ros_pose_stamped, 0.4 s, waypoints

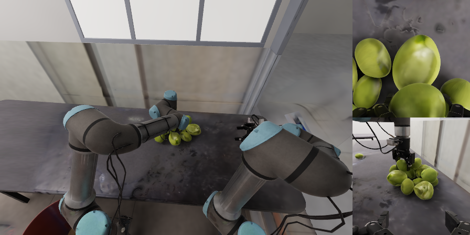R 531 -352 191, 29 83 -47, 95 -32 1, 87. L 618 57 87, -1 1 -100, -55 84 1, 74. Camera -102 -17 949, 70 4 -71, 6 -100 1
right_pose: {position: {x: 0.5315, y: -0.3520, z: 0.1912}, orientation: {x: -0.697, y: -0.500, z: -0.419, w: 0.297}}
right_gripper: {position: 0.0874}
left_pose: {position: {x: 0.6182, y: 0.0569, z: 0.0865}, orientation: {x: 0.285, y: -0.959, z: -0.004, w: 0.002}}
left_gripper: {position: 0.0742}

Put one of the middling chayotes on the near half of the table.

right_pose: {position: {x: 0.5315, y: -0.3520, z: 0.1913}, orientation: {x: -0.697, y: -0.500, z: -0.419, w: 0.297}}
left_pose: {position: {x: 0.5675, y: 0.1087, z: 0.1351}, orientation: {x: 0.272, y: -0.962, z: -0.022, w: -0.032}}
left_gripper: {position: 0.0341}
